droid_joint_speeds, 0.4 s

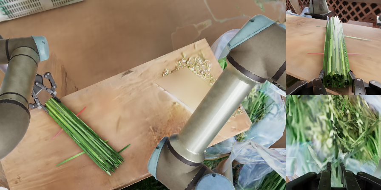R joints 27 -40 107 -158 -91 0, 382 -700 -191, 0 0 -100, 88 47 0, 18. L joints 73 -45 80 -76 -124 -24, 490 86 16, -77 -33 -54, -40 92 0, 46. Camera -16 -32 1353, 30 -13 -95, -39 -92 0

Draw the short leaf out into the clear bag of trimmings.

[0.00, -0.33, -0.05, 0.38, 0.00, 0.00, 0.79, 0.00, 0.00, 0.00, 0.00, 0.00, 0.00, 0.52]
